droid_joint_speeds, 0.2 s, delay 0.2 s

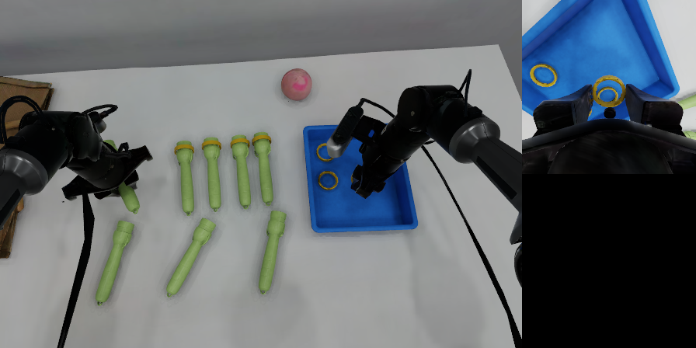R joints 4 130 -93 11 60 -50, 421 -193 86, -2 15 -99, -80 59 10, 39. L joints -9 127 -92 0 57 -33, 436 237 94, 6 -3 -100, -42 91 -6, 22. Camera 166 18 747, 38 -4 -92, -8 -100 0

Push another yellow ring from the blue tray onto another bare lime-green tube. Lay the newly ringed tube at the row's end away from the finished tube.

[0.10, -0.12, 0.17, 0.35, -0.01, 0.00, 1.00, -0.01, -0.27, 0.31, -0.18, -0.07, 0.62, 1.00]
